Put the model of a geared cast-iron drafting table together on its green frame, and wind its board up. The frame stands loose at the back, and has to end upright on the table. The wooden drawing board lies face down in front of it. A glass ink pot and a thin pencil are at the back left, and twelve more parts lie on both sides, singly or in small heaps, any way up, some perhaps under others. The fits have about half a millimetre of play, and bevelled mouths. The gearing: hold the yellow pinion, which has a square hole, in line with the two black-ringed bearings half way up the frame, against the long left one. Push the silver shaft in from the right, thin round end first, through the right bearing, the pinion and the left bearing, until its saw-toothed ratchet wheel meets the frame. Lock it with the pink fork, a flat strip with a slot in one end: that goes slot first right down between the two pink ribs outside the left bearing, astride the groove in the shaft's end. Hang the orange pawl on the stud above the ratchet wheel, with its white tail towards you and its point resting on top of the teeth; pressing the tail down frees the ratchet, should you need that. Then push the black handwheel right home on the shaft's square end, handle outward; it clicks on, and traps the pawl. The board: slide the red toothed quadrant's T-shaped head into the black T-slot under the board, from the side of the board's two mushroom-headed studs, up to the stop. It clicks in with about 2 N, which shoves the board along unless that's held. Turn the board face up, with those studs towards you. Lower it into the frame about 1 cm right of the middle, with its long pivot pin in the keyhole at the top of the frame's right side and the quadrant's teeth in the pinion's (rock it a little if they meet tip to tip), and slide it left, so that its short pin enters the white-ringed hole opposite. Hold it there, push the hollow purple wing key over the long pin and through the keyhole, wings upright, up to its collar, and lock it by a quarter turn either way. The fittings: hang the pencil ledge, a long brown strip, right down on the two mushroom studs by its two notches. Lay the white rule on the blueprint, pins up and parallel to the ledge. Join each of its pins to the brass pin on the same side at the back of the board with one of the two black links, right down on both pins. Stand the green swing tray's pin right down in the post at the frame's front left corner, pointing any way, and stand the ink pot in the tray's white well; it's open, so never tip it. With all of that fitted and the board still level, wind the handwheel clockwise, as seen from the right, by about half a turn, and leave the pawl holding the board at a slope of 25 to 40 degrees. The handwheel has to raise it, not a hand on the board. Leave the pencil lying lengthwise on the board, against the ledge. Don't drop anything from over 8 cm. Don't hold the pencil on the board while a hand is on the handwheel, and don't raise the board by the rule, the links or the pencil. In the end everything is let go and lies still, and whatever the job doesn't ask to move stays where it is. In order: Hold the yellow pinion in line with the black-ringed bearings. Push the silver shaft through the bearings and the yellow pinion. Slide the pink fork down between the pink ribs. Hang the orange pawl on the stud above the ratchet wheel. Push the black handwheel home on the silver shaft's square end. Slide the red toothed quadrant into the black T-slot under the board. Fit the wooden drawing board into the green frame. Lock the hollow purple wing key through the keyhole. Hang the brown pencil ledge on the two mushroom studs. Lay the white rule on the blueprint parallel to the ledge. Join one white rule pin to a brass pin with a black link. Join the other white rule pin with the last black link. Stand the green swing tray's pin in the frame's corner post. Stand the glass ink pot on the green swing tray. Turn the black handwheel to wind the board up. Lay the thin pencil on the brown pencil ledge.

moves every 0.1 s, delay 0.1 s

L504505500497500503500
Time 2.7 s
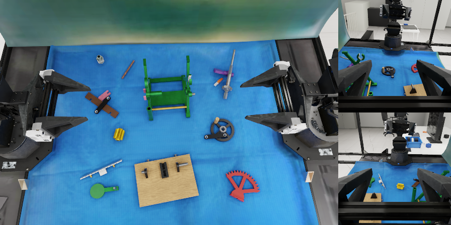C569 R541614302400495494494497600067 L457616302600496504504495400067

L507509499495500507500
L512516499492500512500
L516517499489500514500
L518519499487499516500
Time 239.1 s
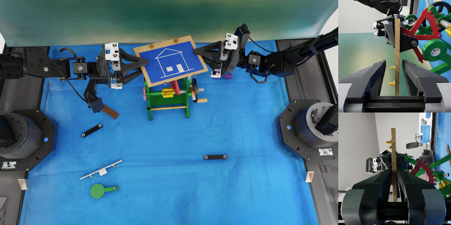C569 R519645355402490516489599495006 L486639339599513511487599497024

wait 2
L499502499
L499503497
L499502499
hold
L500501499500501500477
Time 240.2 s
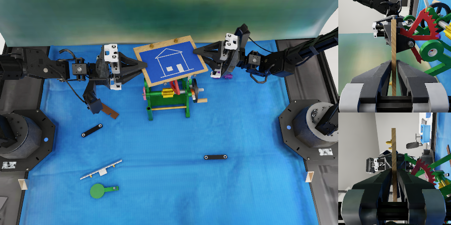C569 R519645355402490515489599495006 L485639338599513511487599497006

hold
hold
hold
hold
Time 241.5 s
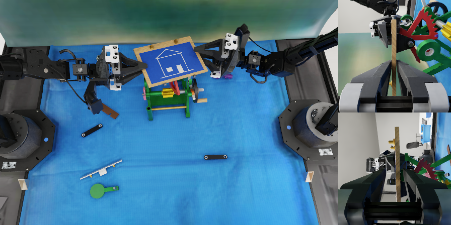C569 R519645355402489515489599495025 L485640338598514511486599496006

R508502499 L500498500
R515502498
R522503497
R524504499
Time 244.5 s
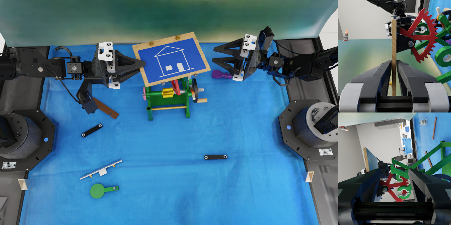C569 R535650357406513531508598484045 L484632334600504501496600501006

R510512507486513486500 L481506478500516496496
R509512507486513487500 L484509481499514498496
R508512507486513487500 L488510485498511499496
R506511507485513488500 L493511493498506501496
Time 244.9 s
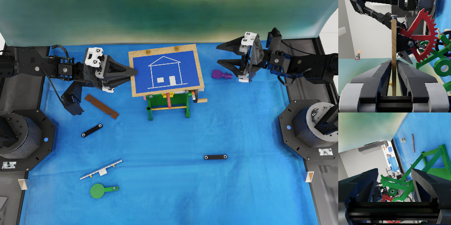C569 R540655360416535542521592466049 L479631326599499484502600503006

R504507507486513489500 L496509498498502502496
R502506507486513490500 L497509501498500503496
R500506507485512490500 L498508502498499502496
R499506507485513491500 L498508502498499502496
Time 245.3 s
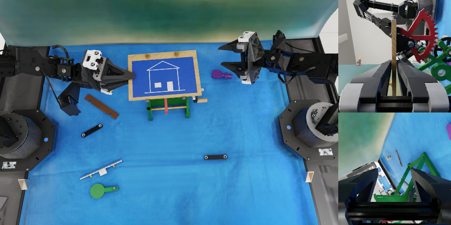C569 R542659362430554546526580446049 L479632325598499481502600503006

R499506507486513490500 L498508502498499502496
R498506506486513490500 L499506502
R497506505486513490500 L499504502
R497507504486513489500 L500503501
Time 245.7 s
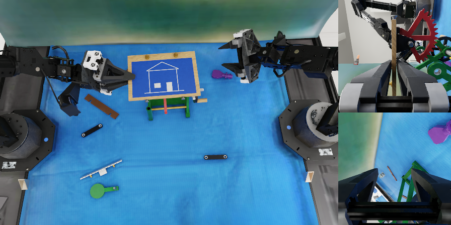C569 R544663364446571546526566429049 L478633326598500482501600502006

R497506504487514489500 L500502500
R496506504487514489500
R496506504488514489500
R495507504488514488500
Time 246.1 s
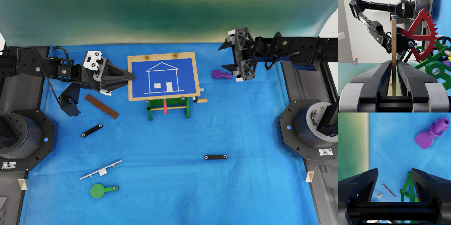C569 R545666365465584541521550416049 L478634326598500482500600502006

R495508503487514488500
R494507502488514488500
R494507502488514488500
R493506501488514488500
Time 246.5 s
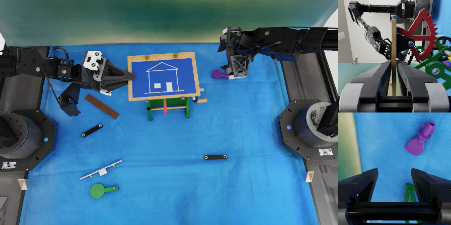C569 R544670366486594532512533407049 L478634326598500482500600501006

R493506501488515488500
R493506500489515487500
R493506500489515487500
R492506499490514487500
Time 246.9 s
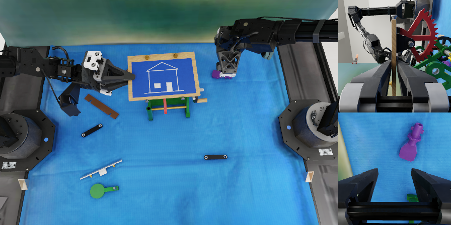C569 R544674366506598519499519402049 L478634326598500482500600501006

R492507499490514487500
R493506500490514487500
R493505499491513488500
R494502500494510491500
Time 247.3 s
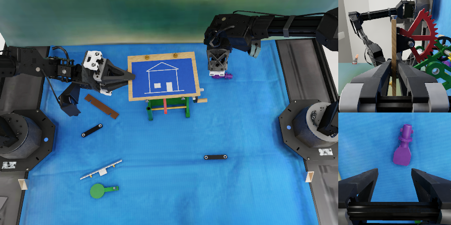C569 R542678365524597504486508401049 L478634326598500482500600501006

R495502500494510491500
R495502500494510490500
R496501500495509491500
R496499501496508492500
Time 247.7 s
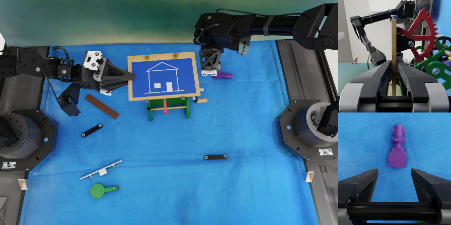C569 R541681365535593494477502403049 L478634326598500482500600501006

R496498500496508493500
R497497501498506495500
R497495502500504498500
R498494502
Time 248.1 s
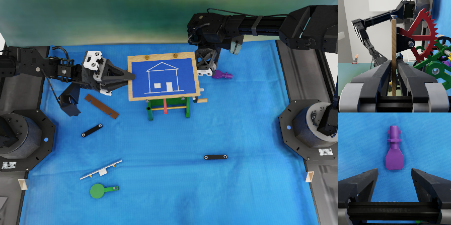C569 R541682364541591489473500404049 L478634326598500482500600501006

R498495502
R498495502
R498495502
R499495501
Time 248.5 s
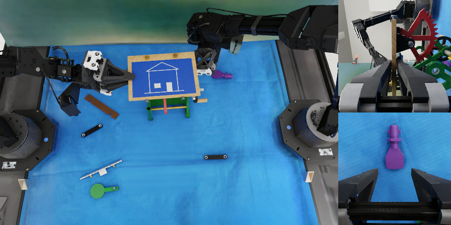C569 R541681365541591488471501404049 L478634326598500482500600501006

R499496501
R499497501
R499498501
hold
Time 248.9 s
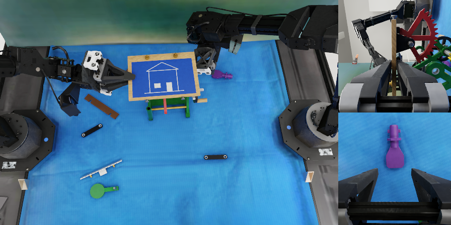C569 R540681365541591488471501404049 L478634326598500482500600501006

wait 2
R504507498500499500500
R508513497499498500500
R510514496
R510514496
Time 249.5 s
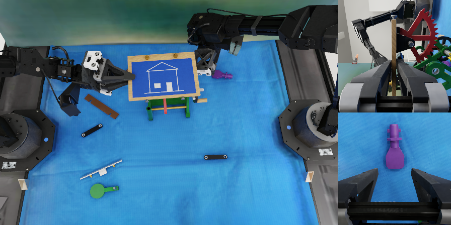C569 R541683365540591489471501404049 L478634326598500482500600501006

R509513497
R508513496499498499500
R509512496
R507510496
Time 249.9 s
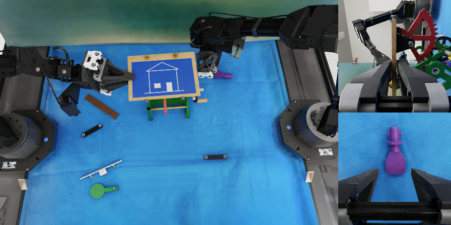C569 R543686364539591489471501404049 L478634326598500482500600501006

R507510497
R507512496
R507514496498498498500
R507512496498498498500
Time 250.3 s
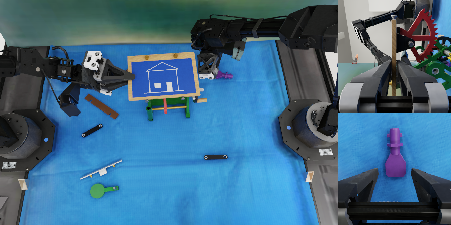C569 R543688364539591489472501404049 L478634326598500482500600501006

R506509497
R506506497
R506506497
R505506496
R505506496
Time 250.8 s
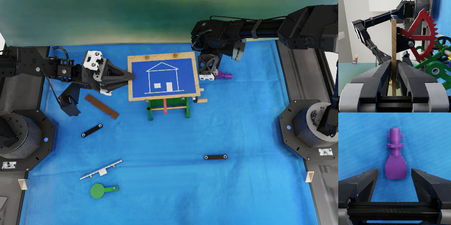C569 R544689364540591489472501404049 L478634326598500482500600501006

R504504497
R502503498
hold
hold
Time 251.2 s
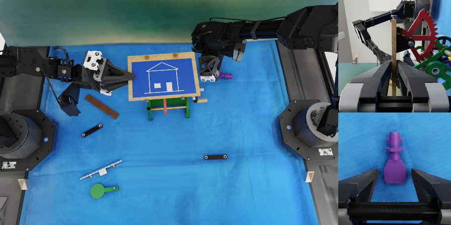C569 R545690363541591489473500404049 L478634326598500482500600501006

hold
hold
R500500499500500500469
R500500500500500500469
R500499500500500500480
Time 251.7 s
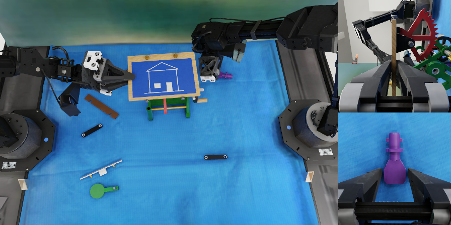C569 R545690363541591489473500404031 L478634326598500482500600501006

R500499500500500500488
R500499500500500500488
R499500500500500500488
R499491500
R499483500
R498474501
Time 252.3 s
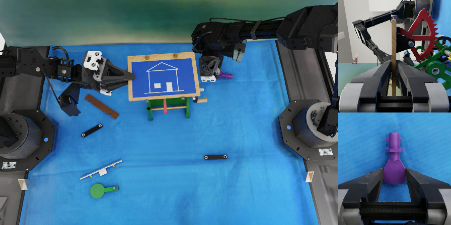C569 R546689363543590488473499404031 L478634326598500482500600501006

R496466502
R495467503502500503490
R495471503502500503490
R495481504
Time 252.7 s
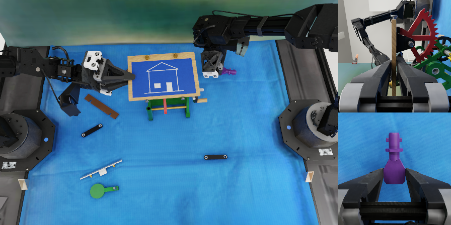C569 R546680363542590488473500404031 L478634326598500482500600501006

R495488503
R495492503
R495493504
R495493503
